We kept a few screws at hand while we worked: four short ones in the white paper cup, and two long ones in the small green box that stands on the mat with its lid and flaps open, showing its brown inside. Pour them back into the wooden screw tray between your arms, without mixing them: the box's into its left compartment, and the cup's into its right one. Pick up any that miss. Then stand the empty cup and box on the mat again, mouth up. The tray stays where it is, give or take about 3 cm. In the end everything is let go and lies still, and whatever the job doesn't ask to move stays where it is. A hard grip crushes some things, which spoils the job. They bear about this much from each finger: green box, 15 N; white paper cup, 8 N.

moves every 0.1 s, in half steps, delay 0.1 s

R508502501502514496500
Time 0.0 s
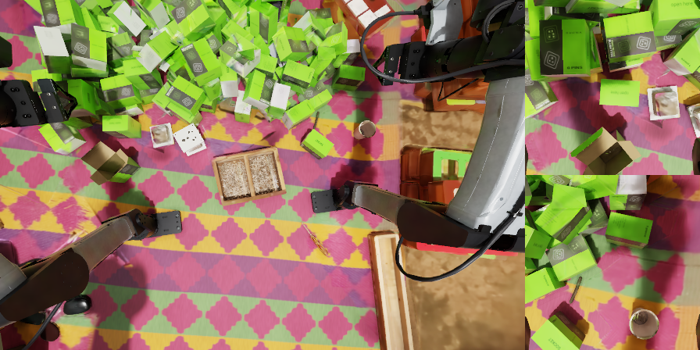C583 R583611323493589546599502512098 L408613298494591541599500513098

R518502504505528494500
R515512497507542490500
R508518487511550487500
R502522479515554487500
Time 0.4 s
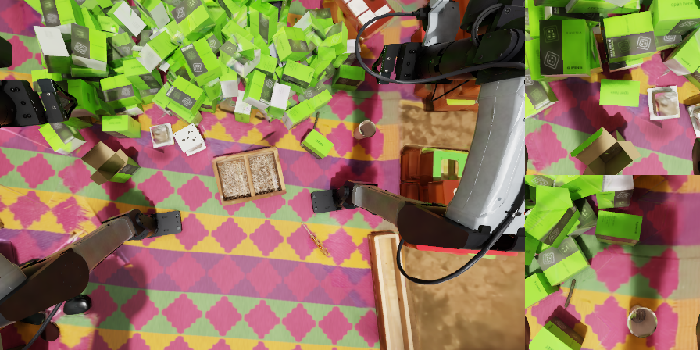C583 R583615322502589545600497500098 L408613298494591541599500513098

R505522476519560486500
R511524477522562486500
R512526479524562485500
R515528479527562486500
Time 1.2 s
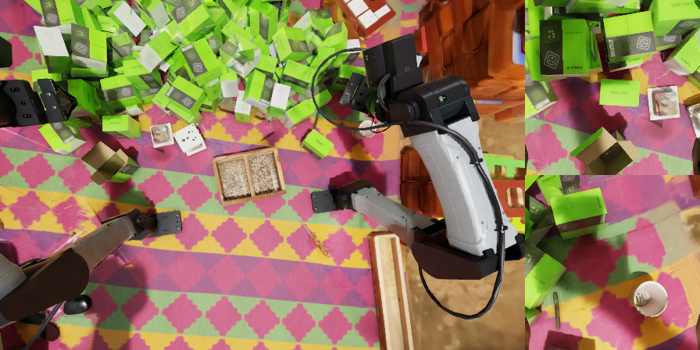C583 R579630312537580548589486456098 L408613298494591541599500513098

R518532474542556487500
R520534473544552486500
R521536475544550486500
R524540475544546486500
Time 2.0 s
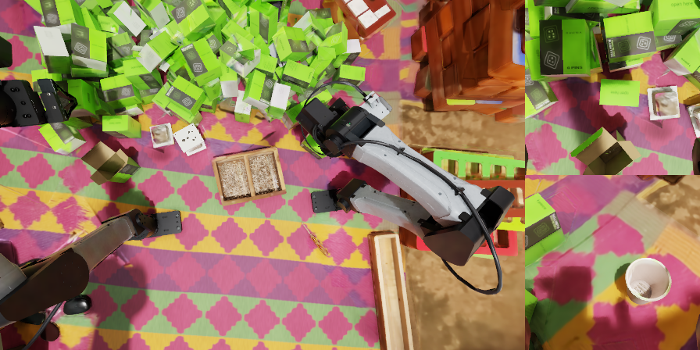C583 R580650304564559549563497422098 L408613298494591541599500513098

R535536487532514487500
R533524494522506486500
R525518497515500487500
R520514498511498485500
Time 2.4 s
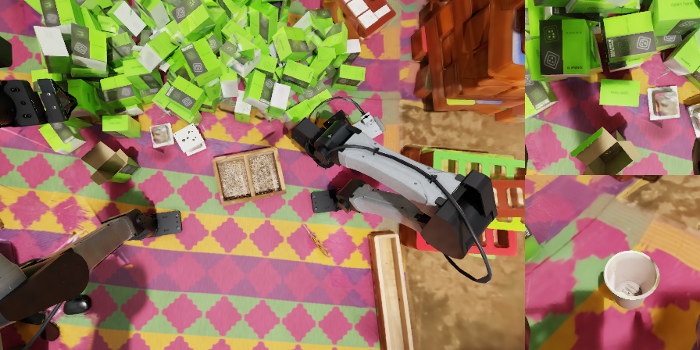C583 R584658301569552551558503418098 L408613298494591541599500513098

R517504500508498487500
R518498497505500486500
R519494496503500488500
R526494491501500484500
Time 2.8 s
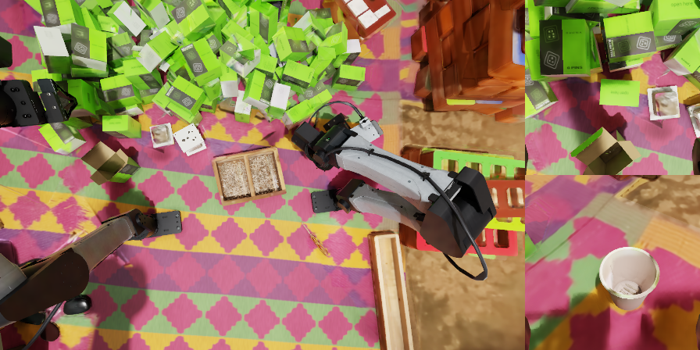C583 R585660301569550552558504418098 L408613298494591541599500513098

R529494489501500484500
R530494491499500486500
R529492492501502487500
R524488495501500487500
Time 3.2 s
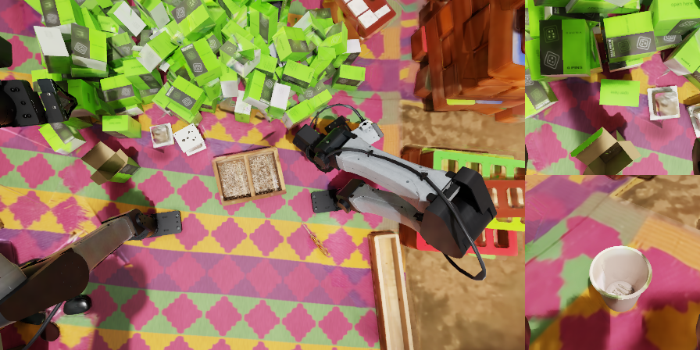C583 R587662300571550550557503418098 L408613298494591541599500513098

R519486496499498486500
R516486495499498486500
R516484495499498486500
R516484495499498486500
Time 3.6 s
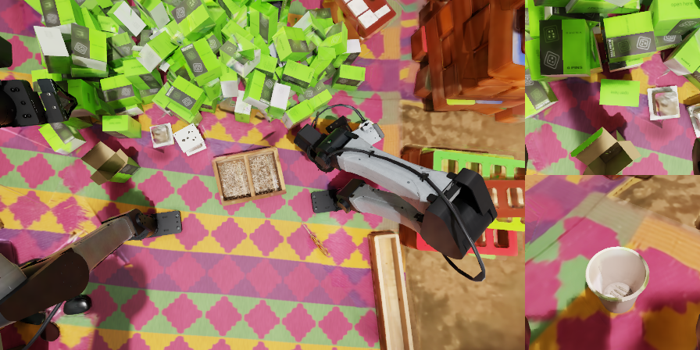C583 R588662300571550550557503418098 L408613298494591541599500513098

R516484495499498486500
R516486495499498488500
R514490495499500491500
R509494496498500494500
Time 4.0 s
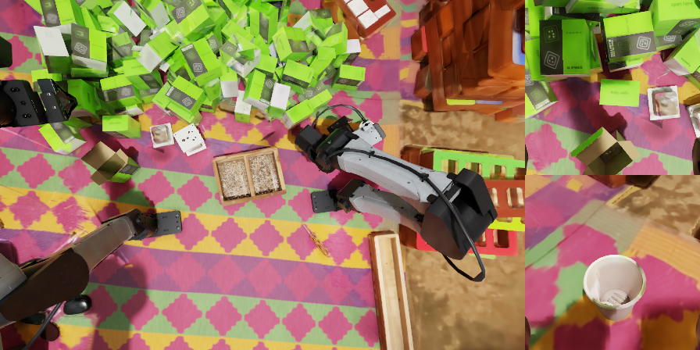C583 R589660300572546551557502418098 L408613298494591541599500513098

R503498498
hold
hold
hold
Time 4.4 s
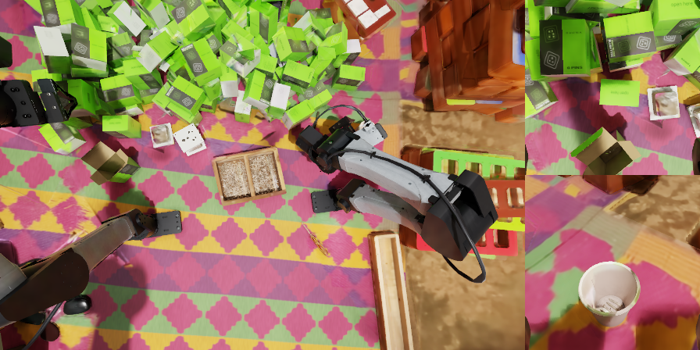C583 R590660299573545551557500418098 L408613298494591541599500513098

hold
R495506514500496500500
R492508526500490500500
R500514537501490502495
R507518544505492504495
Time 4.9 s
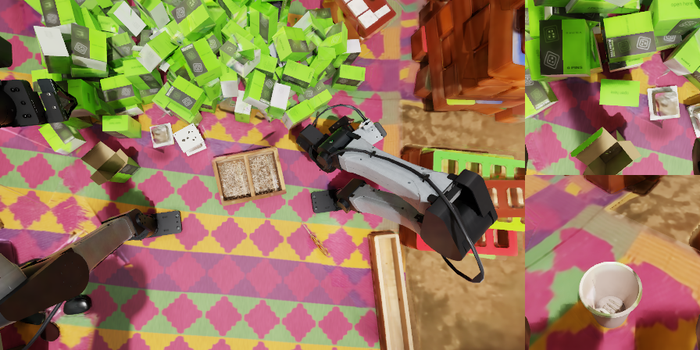C583 R591661301573545551559497419096 L408613298494591541599500513098

R515518548509494506495
R518520551510492507500
R518520551512492506500
R516518553515492507500
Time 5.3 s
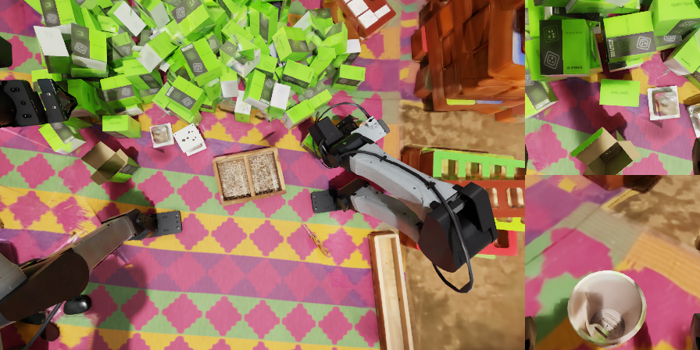C583 R598666304574545550557496418092 L408613298494591541599500513098

R511520546512494506495
R511522539510496507495
R503518532509496509495
R499516523507496510500
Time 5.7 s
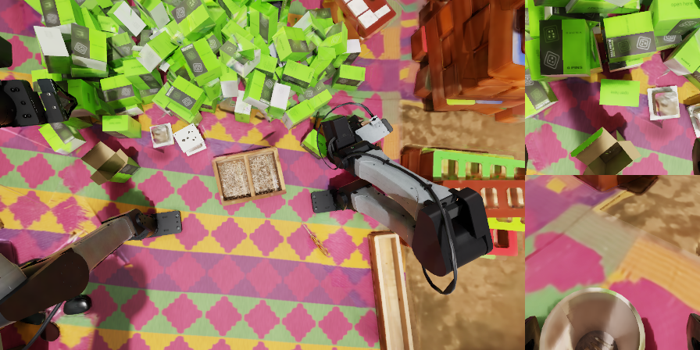C583 R603671305576544548556494417086 L408613298494591541599500513098

R492506523508494511474
R488502521508494511475
R488500521508496511487
R487500519510496510500
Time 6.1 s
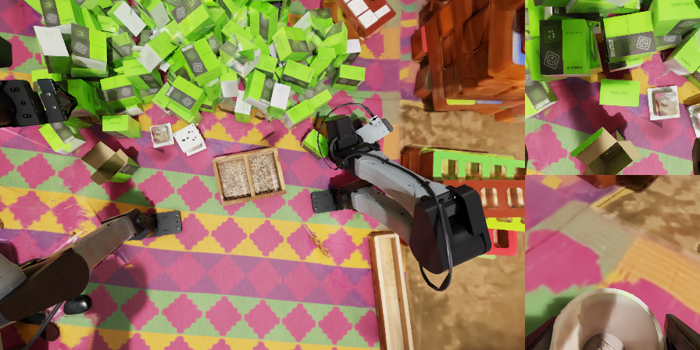C583 R603671306576544548556493418060 L408613298494591541599500513098

R487500519510496510500
R487500519510496510500
R489500515507496510494
R493500510505498506494
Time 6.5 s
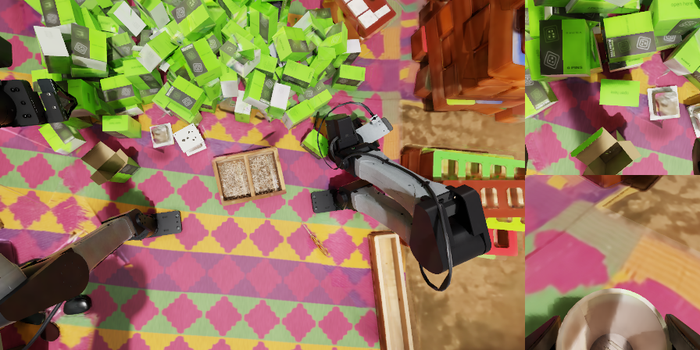C583 R602671307574545550557497418057 L408613298494591541599500513098

R495498506
R496498505
R498498504
R498498504
R497498500498500501500
R499496496
R501490492493500497500
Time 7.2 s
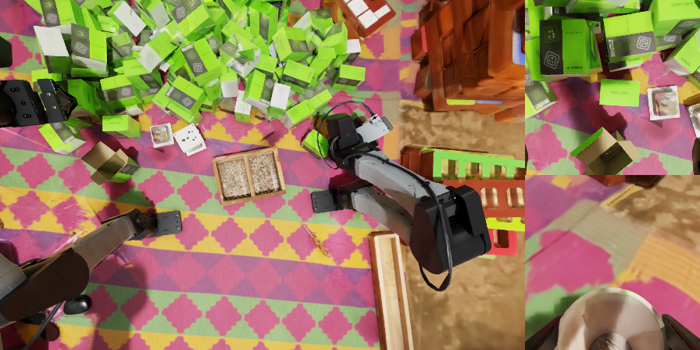C583 R602671307573546550558498418056 L408613298494591541599500513098

R503482488489500495500
R504462492492500496500
R502444499498500497500
R501444502503502498500
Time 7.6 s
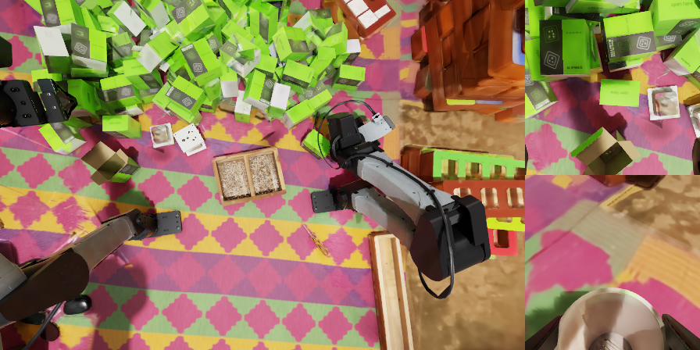C583 R602667307572547551558499419056 L408613298494591541599500513098

R502454503503502498500
R503476498
R504488495496502495500
R504492495496502495500
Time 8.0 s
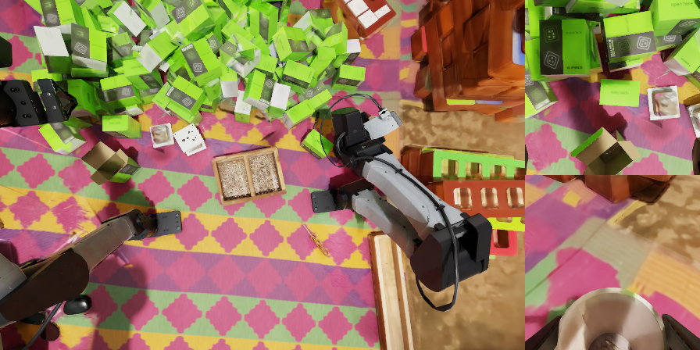C583 R601663308572546552558501419056 L408613298494591541599500513098

R503492498
R504490499
R503490500
R503490500
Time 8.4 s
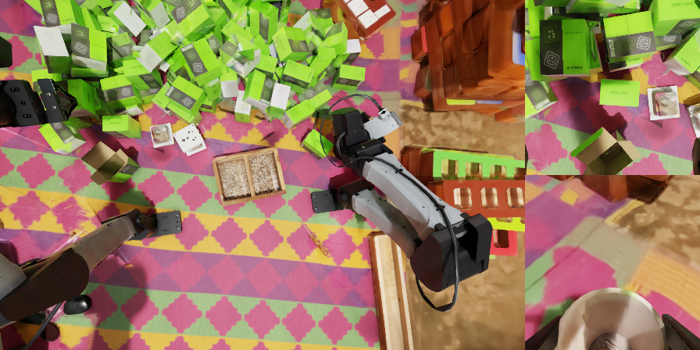C583 R601662308572547551558500419056 L408613298494591541599500513098

R503492498
R503496498
R503496498
R504496499
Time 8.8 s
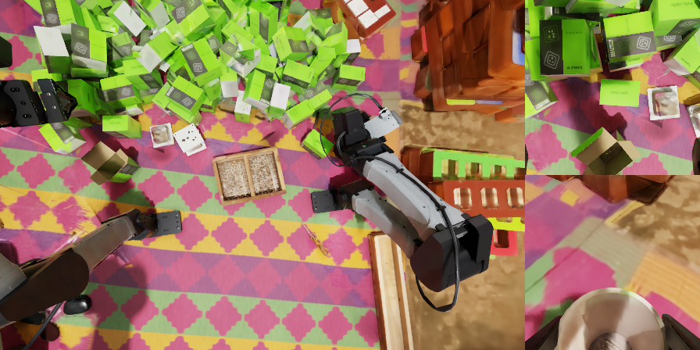C583 R601662308572547551558499419056 L408613298494591541599500513098

R503496500
hold
hold
hold
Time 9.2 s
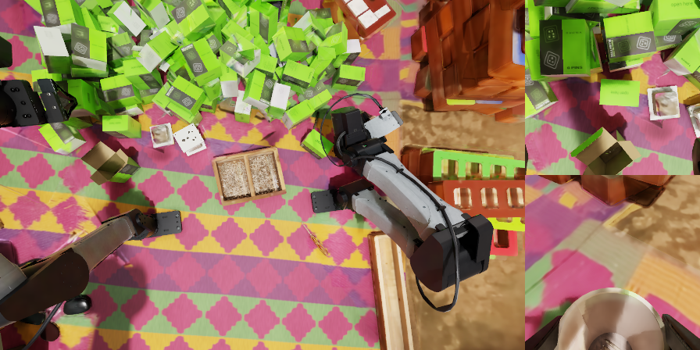C583 R602661308573546551558498418056 L408613298494591541599500513098

hold
hold
R501498487493500500500
R500496473483500500500
R485480469477496506500
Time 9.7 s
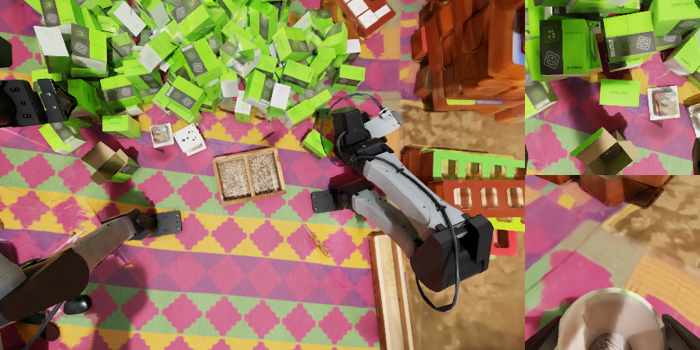C583 R602660307574547549557496418056 L408613298494591541599500513098

R470466465475492513500
R444460464471486521500
R433464455464482526500
R427478447460484527500
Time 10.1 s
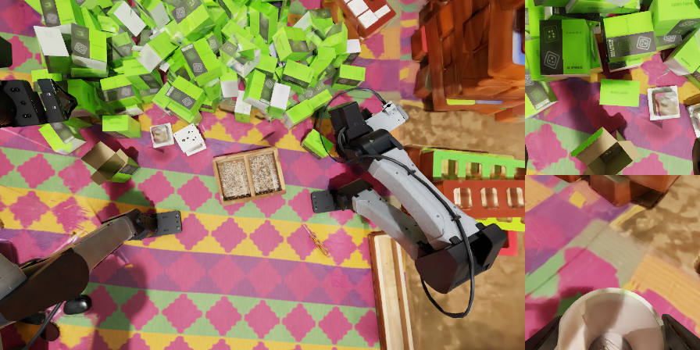C583 R594650307566554552563498423056 L408613298494591541599500513098

R428488441459486525500
R438498441460490519500
R439502440461492518500
R437502440462492520500
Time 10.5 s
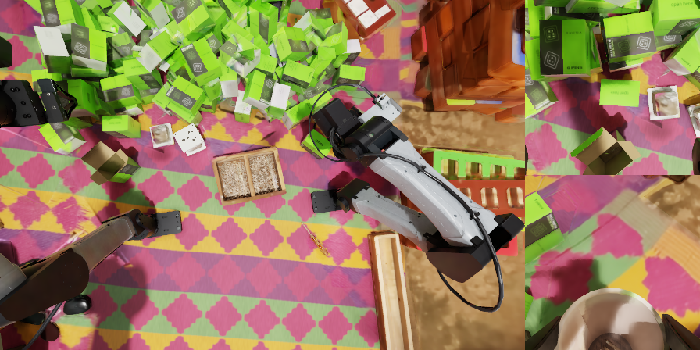C583 R580646303553567551571496430056 L408613298494591541599500513098

R428498441462492520500
R455504451469496512500
R455510448468498511500
R452514444467496509500
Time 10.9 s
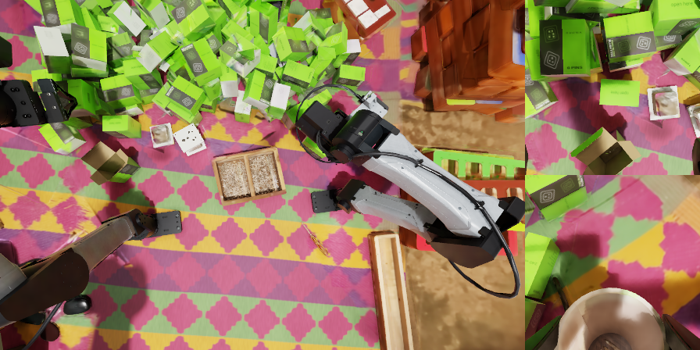C583 R570644299544577547575496434056 L408613298494591541599500513098

R429512440465492513500
R452510451471496508500
R456514446470498507500
R452516441467498506500
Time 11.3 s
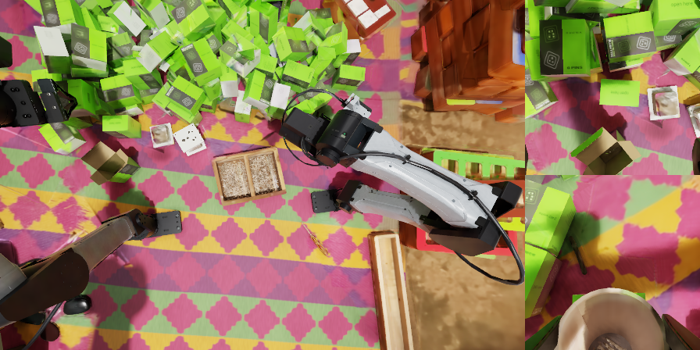C583 R558644295537583542579496439056 L408613298494591541599500513098

R435518434465494506500
R456516446471498504500
R461518442468500503500
R457518437467500502500
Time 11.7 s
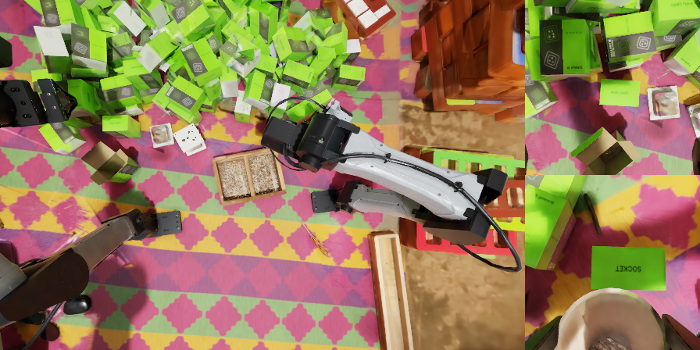C583 R548646289531589535582494443056 L408613298494591541599500513098

R441520429462498503500
R459518441468500501500
R464518437466502500500
R459516433464502501500
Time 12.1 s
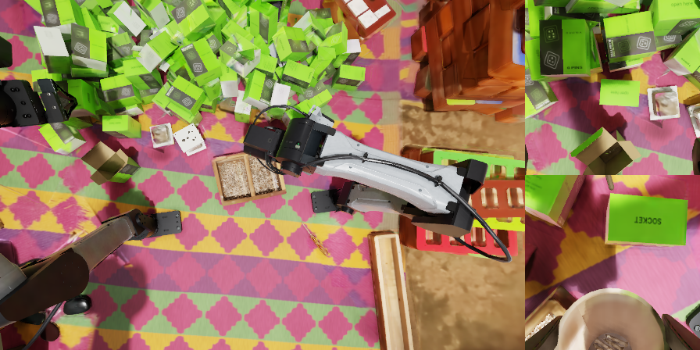C583 R538648283527593526583491445056 L408613298494591541599500513098

R445518424461500501500
R464516437467500499500
R466518436464502499500
R457518434461504501500
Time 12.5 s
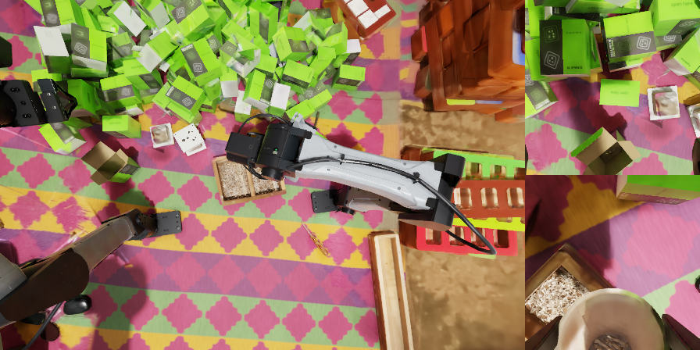C583 R529650277523596515584488448056 L408613298494591541599500513098

R447520430458502503500
R464518440464502501500
R472516444465504503500
R474514450465506503500
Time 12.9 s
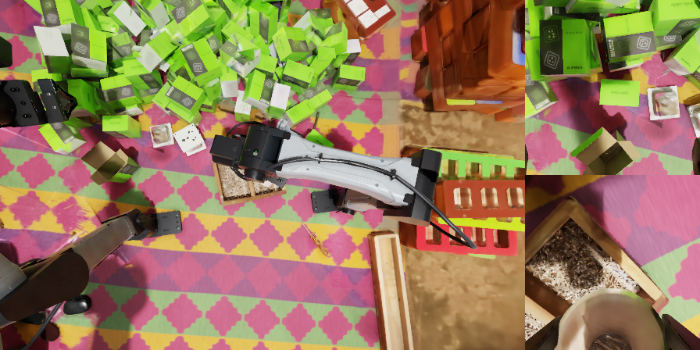C583 R520652271520598502585484449056 L408613298494591541599500513098

R472516451465506503500
R476518456467506502500
R485514462471504501500
R488512467472506503500
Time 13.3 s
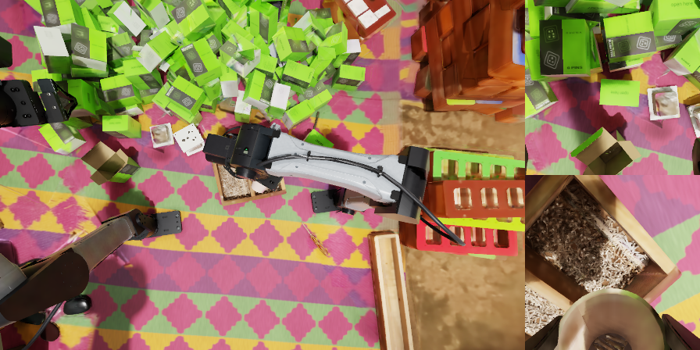C583 R515655267516598492584482449056 L408613298494591541599500513098

R492512471472508503500
R492514476470508502500
R496514478473508500500
R506514481476508498500
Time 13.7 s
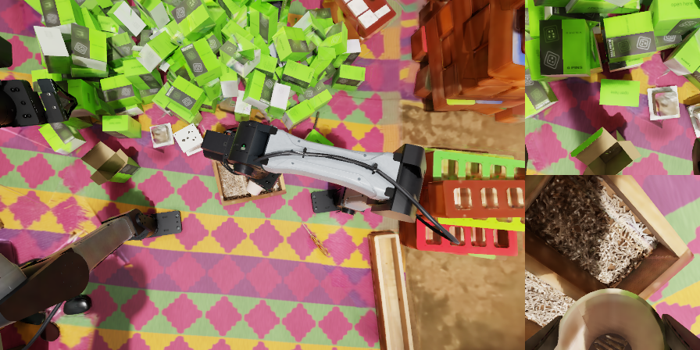C583 R513656267512598484583481447056 L408613298494591541599500513098

R514514482478506496500
R517512483481504494500
R519512482483502493500
R519510479483500493500
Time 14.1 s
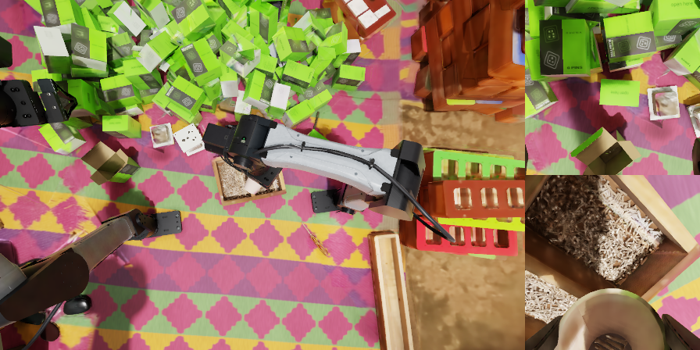C583 R512656267510598482581481445056 L408613298494591541599500513098

R519510479484500492500
R521510478484498492500
R521510478484498492500
R519508482487498492500
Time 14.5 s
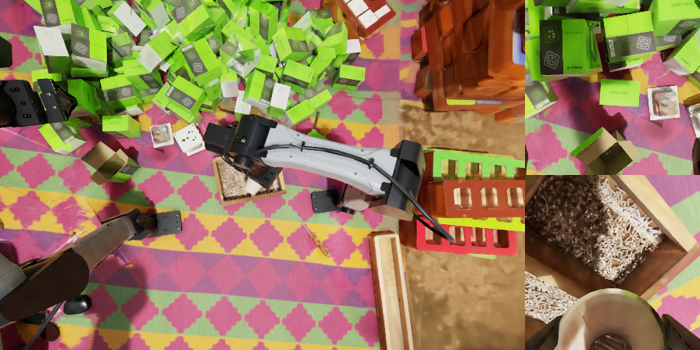C583 R512657266511597479581479446056 L408613298494591541599500513098

R513504488490500493500
R511500492494500495500
R508498494
R506498498
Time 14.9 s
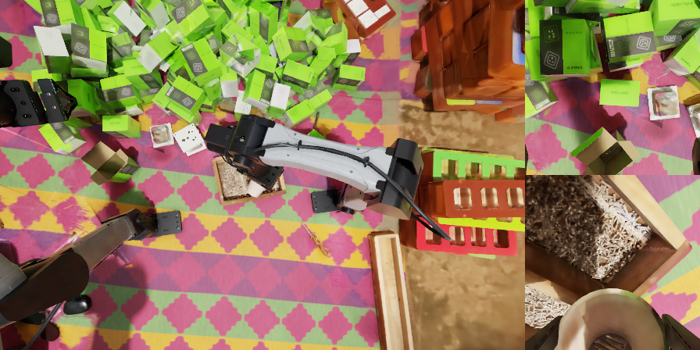C583 R514658265513596475581475447056 L408613298494591541599500513098

hold
hold
hold
hold
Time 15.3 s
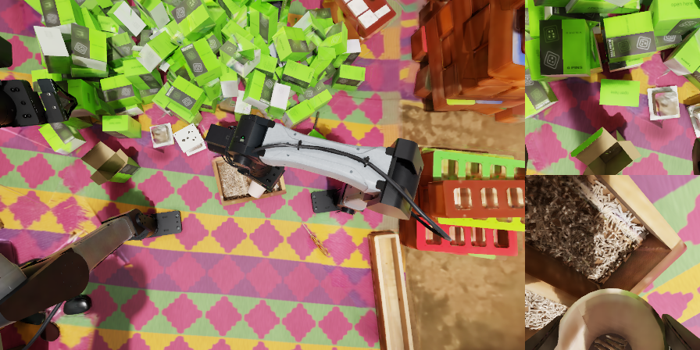C583 R514658264514596474581474447056 L408613298494591541599500513098

hold
R492500496493504507500
R484500492483506515500
R484500495475512520500
R480500500473516527500
R480500502472518530500
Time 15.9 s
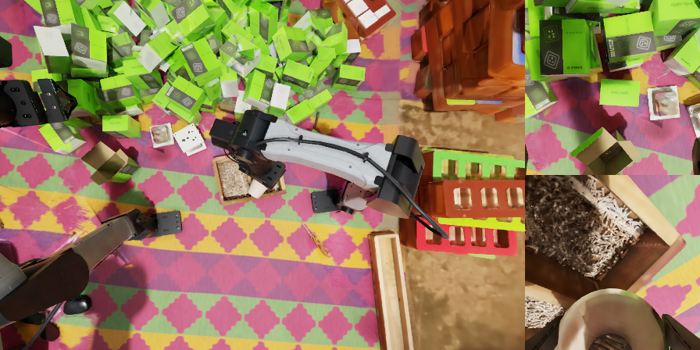C583 R515660265508592462577470444056 L408613298494591541599500513098

R480494502472518533500
R477488502473518537500
R477486502474518539500
R477484502474520539500
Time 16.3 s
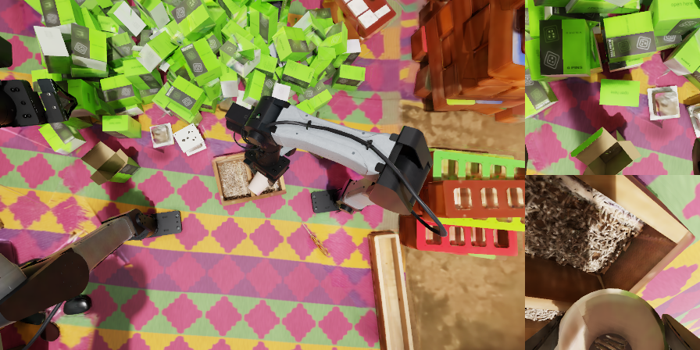C583 R516661266495586450574469440056 L408613298494591541599500513098

R475484503475520540500
R475482503476520542500
R477482502479518542500
R476478505480518544500
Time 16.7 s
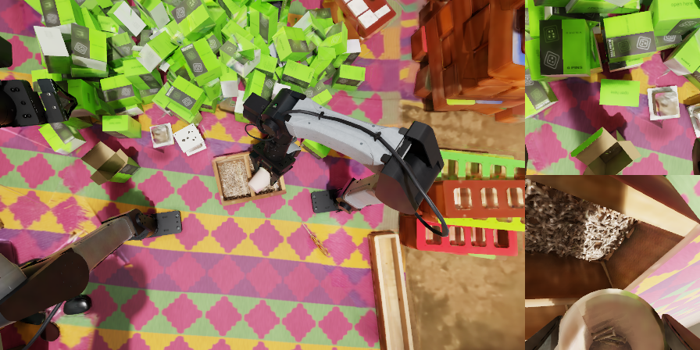C583 R516661266478577440569470435056 L408613298494591541599500513098

R477476506480520544500
R477476509481520546500
R479476508481520546500
R479476508484520549500
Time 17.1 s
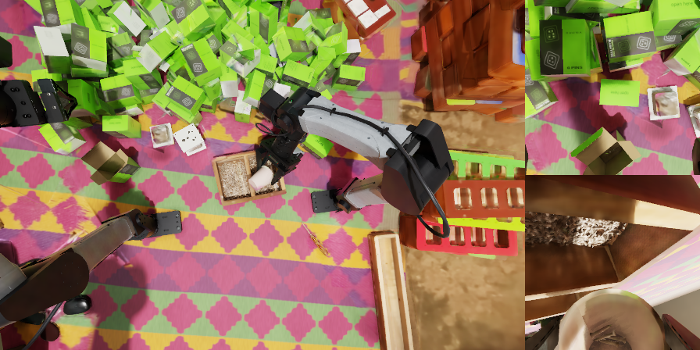C583 R517661267460565436565471430056 L408613298494591541599500513098

R479476508484520549500
R480476510486520549500
R481476511488520548500
R484476512492520543500
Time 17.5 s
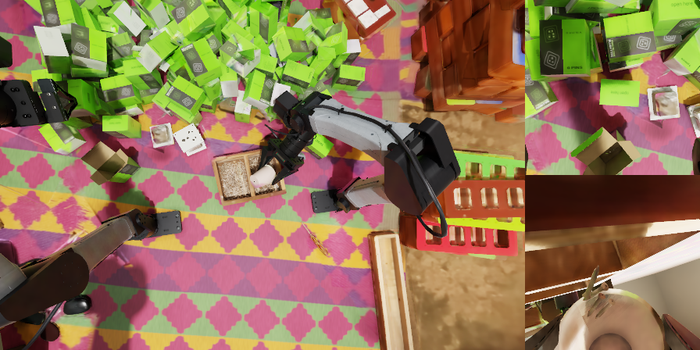C583 R517662267443551435561473425056 L408613298494591541599500513098

R487478509492518540500
R492484506491514531500
R495490504490512524500
R498494501489510515500
